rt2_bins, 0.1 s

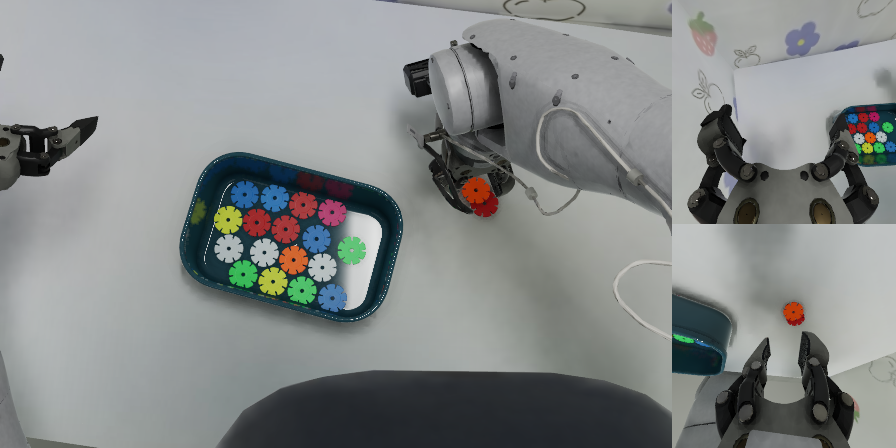R 431 -117 72, -12 -8 -99, 33 -94 3, 40. L 458 347 219, 79 -21 -57, -27 -96 -2, 121. Camera 187 30 1020, 19 1 -98, 5 -100 0

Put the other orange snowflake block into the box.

0 129 127 124 129 126 130 170 128 128 128 128 128 128 0
